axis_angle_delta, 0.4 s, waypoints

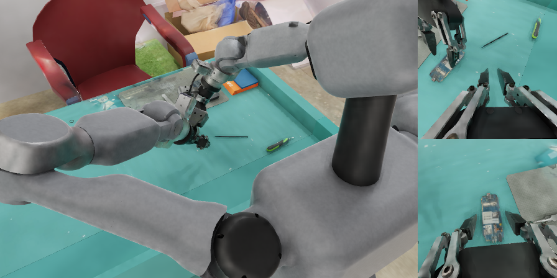R 598 26 31, 7 57 -82, 99 -13 0, 64. L 465 9 68, 27 -56 -78, -89 -45 1, 19. Camera -210 388 877, 61 -35 -71, -50 -87 0

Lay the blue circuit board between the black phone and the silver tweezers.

right position: 0.2 0.2 -2.2; rotation: 0.92 -0.06 -0.38 0.1; gripper: 6.3
left position: 0.0 0.0 0.0; gripper: 1.8
